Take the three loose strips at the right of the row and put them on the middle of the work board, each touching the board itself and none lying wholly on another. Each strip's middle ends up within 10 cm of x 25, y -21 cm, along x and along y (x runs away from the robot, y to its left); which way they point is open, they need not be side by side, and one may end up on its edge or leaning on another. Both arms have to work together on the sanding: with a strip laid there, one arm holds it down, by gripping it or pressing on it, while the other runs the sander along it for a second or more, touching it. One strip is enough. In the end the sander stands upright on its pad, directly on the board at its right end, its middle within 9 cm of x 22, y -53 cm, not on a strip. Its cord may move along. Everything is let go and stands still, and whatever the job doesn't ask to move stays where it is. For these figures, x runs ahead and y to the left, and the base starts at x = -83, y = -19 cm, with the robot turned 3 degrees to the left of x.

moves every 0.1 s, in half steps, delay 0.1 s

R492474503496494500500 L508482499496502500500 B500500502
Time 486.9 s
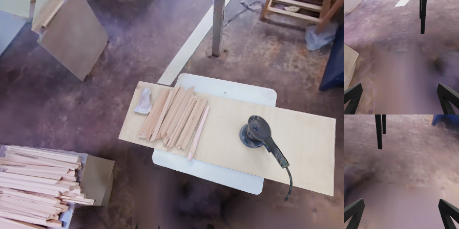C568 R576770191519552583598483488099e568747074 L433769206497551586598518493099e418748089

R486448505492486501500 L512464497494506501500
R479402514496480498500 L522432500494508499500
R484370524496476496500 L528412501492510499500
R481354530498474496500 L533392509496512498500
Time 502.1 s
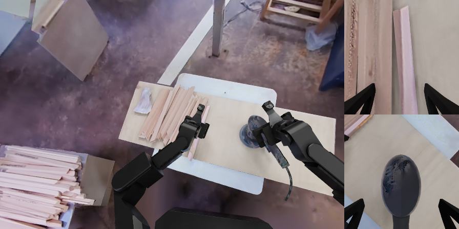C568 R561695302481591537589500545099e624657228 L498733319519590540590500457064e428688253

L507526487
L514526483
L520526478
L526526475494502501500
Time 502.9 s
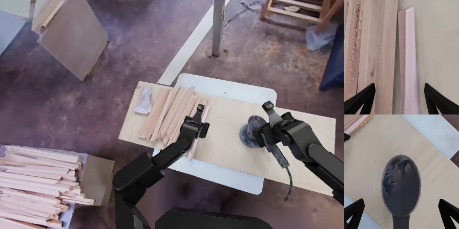C568 R561695302481591537589500545099e624657228 L498734319516589542592501462065e429688254

L555522463494510499500
L541514470496508498500
L528512475496506498500
L522500478496506500500
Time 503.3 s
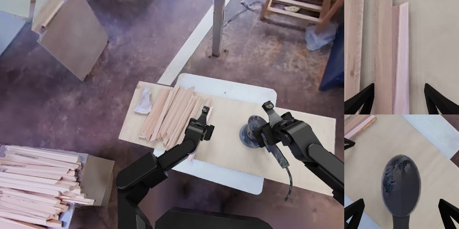C568 R561695302481591537589500545099e624657228 L503735317517590541592501460065e432689255

L518488480496506500500
L509474491498506498500
L496464500500506498500
L490470503
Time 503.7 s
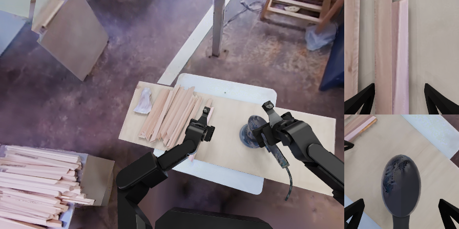C568 R561695302481591537589500545099e624657228 L504733315517591538591500459065e432688255

L486486503
L482500500e484484500
L486502499e486484499
L486498503
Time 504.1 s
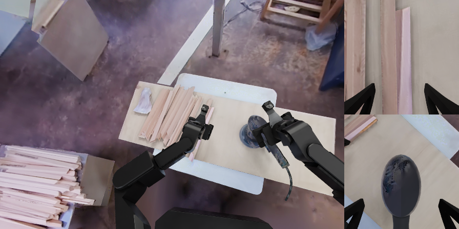C568 R561695302481591537589500545099e624657228 L502730316519591538591499458065e430685255

L494502499
L499504494
L499504494
L499506494
L499506494
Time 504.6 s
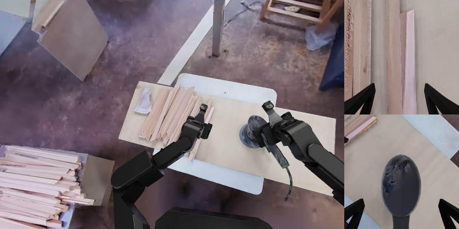C568 R561695302481591537589500545099e624657228 L501729317519590538590499457065e429684255

L498504496
L498502496
hold
hold
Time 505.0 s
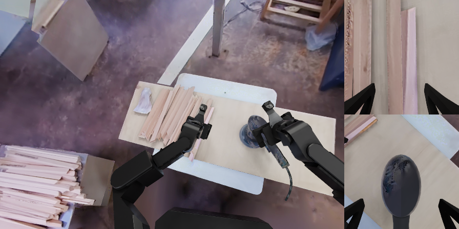C568 R561695302481591537589500545099e624657228 L500730317518591538591499458065e429684255

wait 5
L504506498
L508512497
L508516497
L508520497
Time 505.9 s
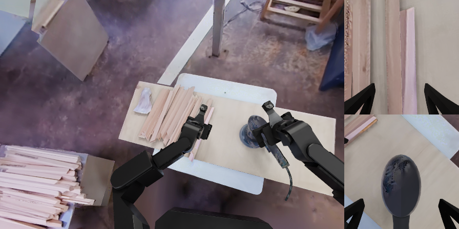C568 R561695302481591537589500545099e624657228 L501730317519590539590500457065e429684255

L510524495
L508526495
L506526497
L504526498
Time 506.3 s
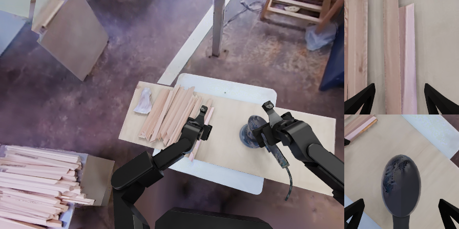C568 R561695302481591537589500545099e624657228 L501732316519590539590499457065e429685255

L504524498
L504518500
L502512502
L502510502
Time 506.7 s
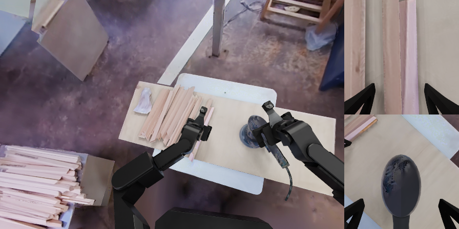C568 R561695302481591537589500545099e624657228 L501734316519590538590499457065e429686254

L502510500
L504508500
L504508500
L504504500
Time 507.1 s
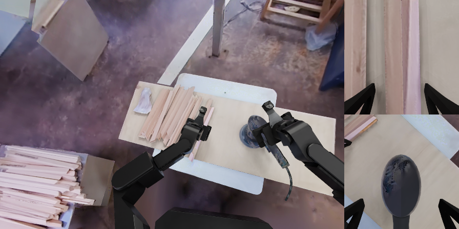C568 R561695302481591537589500545099e624657228 L500735316518591538591500458065e429687254

L508502499
L508500497
L508500497
L504500500
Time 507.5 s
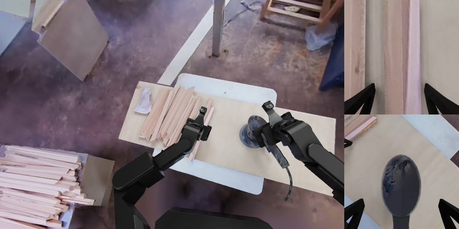C568 R561695302481591537589500545099e624657228 L500735316518591538591500458065e429687254

hold
hold
hold
hold
L500500500500500500461
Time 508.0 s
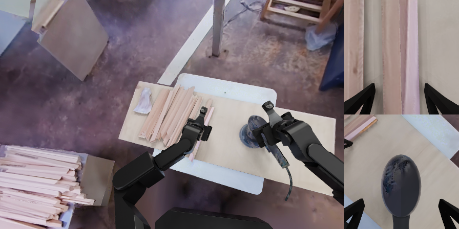C568 R561695302481591537589500545099e624657228 L501736316518591538591500458065e429687254

L500500500500500500461
L500500500500500500475
L500500500500500500484
L508470499500500500484
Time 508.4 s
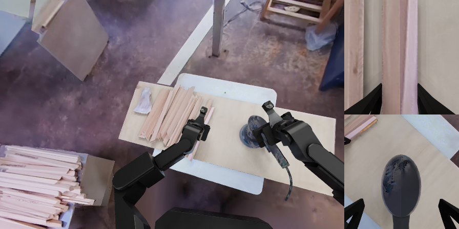C568 R561695302481591537589500545099e624657228 L501735316518591538591500458043e430687255

L516440498500502500484
L546444500502508500490
L575452503508512497490
L586472498504512498490
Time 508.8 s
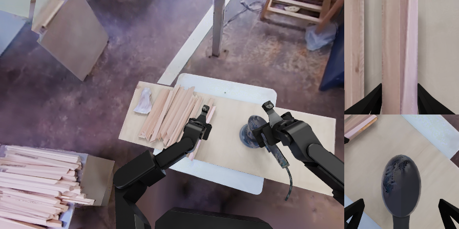C568 R561695302481591537589500545099e624657228 L505731316518591537590499456043e432685256

L554484499502508500490
L529492509
L521496514504500502490
L529500509504504500490
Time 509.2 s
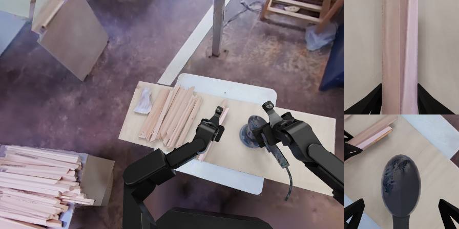C568 R561695302481591537589500545099e624657228 L516731314521591535588499452043e440685258

L532498503
L522500502
L511500505
L504502504
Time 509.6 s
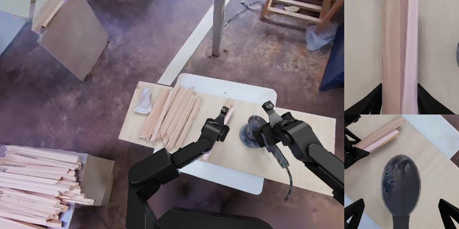C568 R561695302481591537589500545099e624657228 L522732315522591536586499450043e444686259

L498506504e502492502
L498512502e500496502
L496512502
L497506506
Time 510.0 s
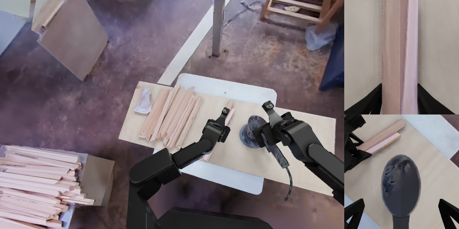C568 R561695302481591537589500545099e624657228 L522735315522591536586499450043e445686259

L498506502
L498504500
hold
hold
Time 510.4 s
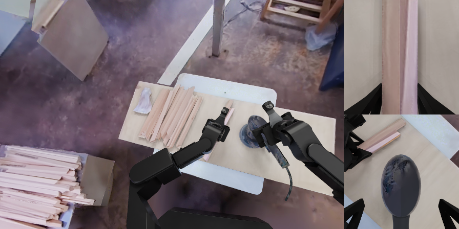C568 R561695302481591537589500545099e624657228 L522735315522590537587499450043e445686259

hold
R498506502 L498502500500502500516
R498512502 L498502500500502500516
R498516504 L496470502500500502513
R496520504e496488504 L496438502
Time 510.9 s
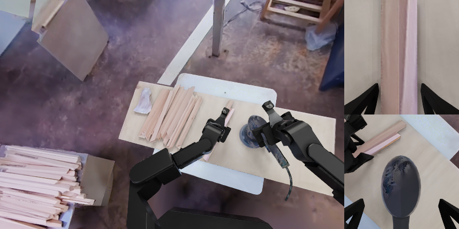C568 R561695303481590538589500545099e624657228 L522736314522591536586499449056e445686259

R498522502e494484505 L501430508
R504520502 L478430502506502497500
R503502510 L447446489502498498500
R503506510 L430454485
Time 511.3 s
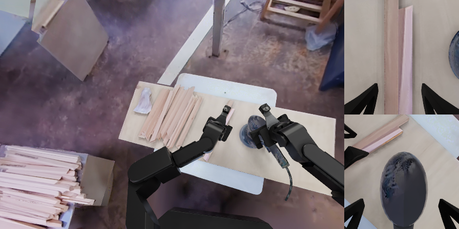C568 R560701302480591536589501546099e624657229 L522728313521591535586500449057e444682260

R501512508 L415460492504496500500
R499518506 L420464488504496498500
R499522506e493496507 L424468481504498498500
R498522504e493494507 L444476485e444474483
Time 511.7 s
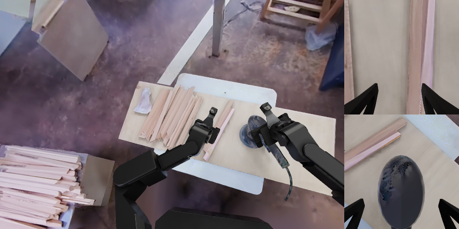C568 R560701303480590538589501545099e624657229 L508724310520591536588499452057e431680257

R500520502 L442482485502498500500e444472481
R497512506 L434478482
R497516506 L420470482504498500500
R497510506 L437474490
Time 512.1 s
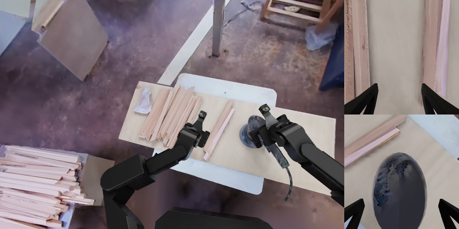C568 R560705304481591538589500545099e623657229 L497723306520591536589499453057e421678253

R496514504 L443482487504496500500
R494520503 L442490481
R494522503 L432494478
R494522503 L434500484500496500500e449482467
